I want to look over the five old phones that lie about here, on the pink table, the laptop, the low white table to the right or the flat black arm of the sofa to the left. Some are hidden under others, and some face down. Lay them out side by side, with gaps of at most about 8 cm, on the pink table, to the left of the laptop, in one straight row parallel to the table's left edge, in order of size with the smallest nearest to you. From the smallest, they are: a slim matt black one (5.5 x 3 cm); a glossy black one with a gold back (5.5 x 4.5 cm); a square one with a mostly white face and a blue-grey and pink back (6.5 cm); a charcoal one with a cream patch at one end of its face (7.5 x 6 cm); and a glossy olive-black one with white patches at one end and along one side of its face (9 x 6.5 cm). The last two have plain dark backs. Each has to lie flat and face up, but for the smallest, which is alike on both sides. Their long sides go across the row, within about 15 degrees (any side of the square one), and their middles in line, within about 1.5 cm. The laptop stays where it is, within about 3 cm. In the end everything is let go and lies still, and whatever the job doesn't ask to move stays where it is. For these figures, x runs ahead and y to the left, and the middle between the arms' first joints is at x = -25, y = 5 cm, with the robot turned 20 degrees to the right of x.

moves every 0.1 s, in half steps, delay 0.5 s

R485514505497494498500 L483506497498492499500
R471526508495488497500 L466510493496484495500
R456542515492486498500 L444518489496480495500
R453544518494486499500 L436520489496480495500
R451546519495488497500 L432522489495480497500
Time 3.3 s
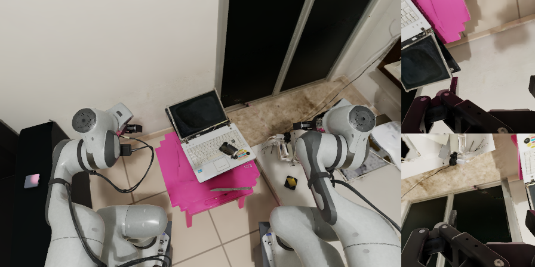C558 R599709384501587550400502498087e584670234 L419714385502588547400502501087e432670235

R451546519495488497500 L434522490495480497500
R449546518493486496500 L434522490495480497500
R449546518492486498500 L434520490496482495500
R451544519494486499500 L432520489496482495500
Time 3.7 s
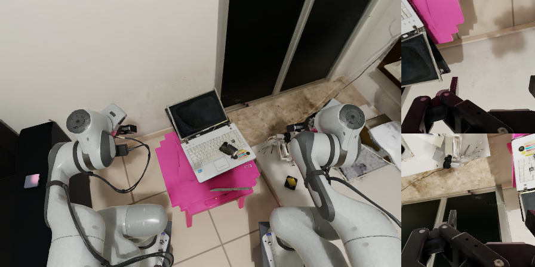C558 R594714386499588547400504491087e586668235 L413716383500589546400505491087e434669236

R451544519495488497500 L431520490496482495500
R451546519495488497500 L432520489495480497500
R449548518493486496500 L432520489495480497500
R451546519492486498500 L432520489495480497500
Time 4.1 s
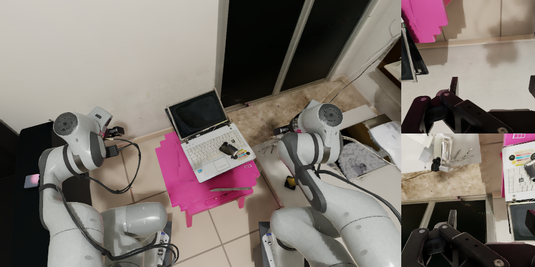C558 R582725389497591542402506480087e589661242 L398721380496591542404508475087e439665239

R449544518494488499500 L432520489496480495500
R448544520494488499500 L434522490496480495500
R449546518493486496500 L432522489495482497500
R451544519493486496500 L432520489495482497500
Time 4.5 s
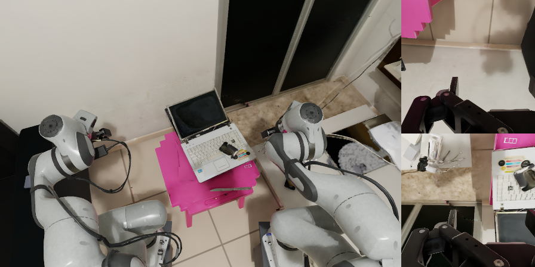C558 R573733392496593538405508471087e591655251 L386725378494592539408510463087e441661244

R452544520495486497500 L432520489495480497500
R451544519494486499500 L434520490495480497500
R451546519492488498500 L434522490495482497500
R450544521492488498500 L432520489496482495500
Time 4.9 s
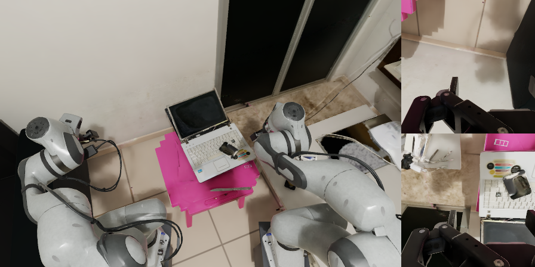C558 R563743395494594532408508462087e591648263 L372729375492593535415512449087e441655252

R451544519495486497500 L430520487496480495500
R456540515495486497500 L432520489496480495500
R460538515493486496500 L433520491496480495500
R464534516493486496500 L434520490496480495500
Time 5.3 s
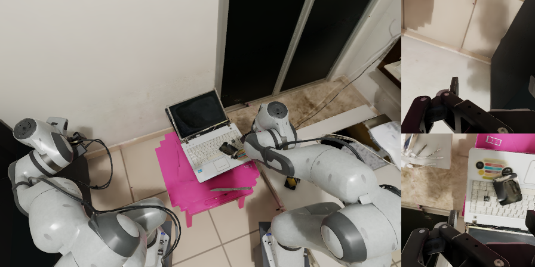C558 R552754399494596526413508451087e588643279 L357734372490595530424512436087e437649262

R464532516492486498500 L434520490496482495500
R469530512492488498500 L434520490496482495500
R472528511493488496500 L433520491496482495500
R476528509493486496500 L433520491496482495500
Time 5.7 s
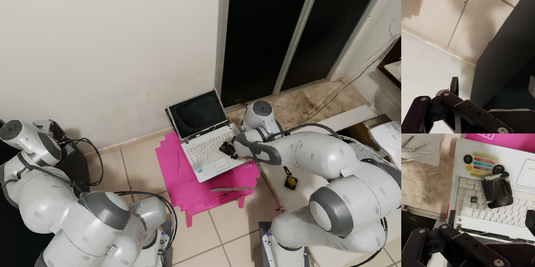C558 R542763402494598521419508442087e584642293 L343739369490596525435513425087e432645272

R479526508493486496500 L434522492496480495500
R483524508492486498500 L434522490496480495500
R484522507493486496500 L435520491496482495500
R485522505493488496500 L435518491496482495500
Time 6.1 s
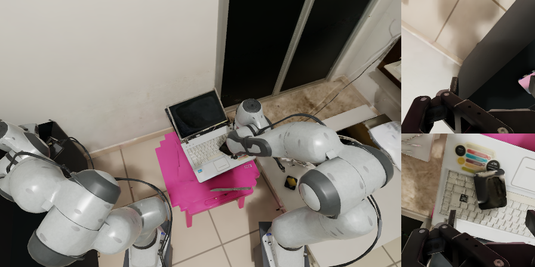C558 R535769405495599515425506434087e580642304 L329743367490597521447512416087e426643284

R488522504493488496500 L435518491496482495500
R495522504494488499500 L438520490496480495500
R500520504494490499500 L442518490496480495500
R501518503 L449516492496482495500
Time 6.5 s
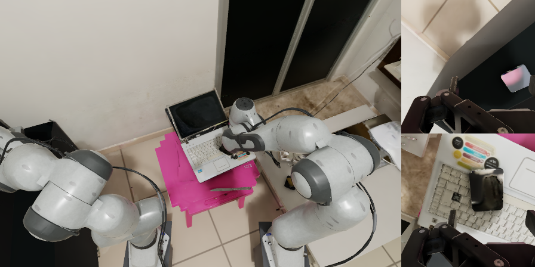C558 R531775406496599510433505426087e577644312 L316748364490598516460511409087e419643297

R498516503 L451514491494482494500
R499510502 L456516492494480494500
R500504500 L459514494496480495500
L464514497496482495500
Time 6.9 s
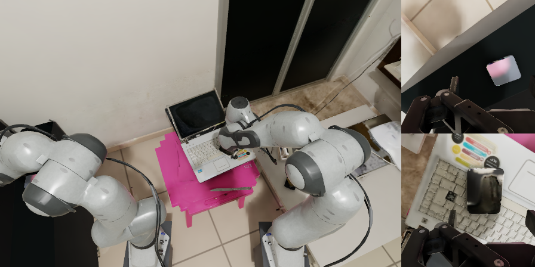C558 R529779406497600505439503420087e575645318 L303752362491599512474509404087e412646310

L468514494496482495500
L472516497496480495500
L474516496497480493500
L479518496495480492500
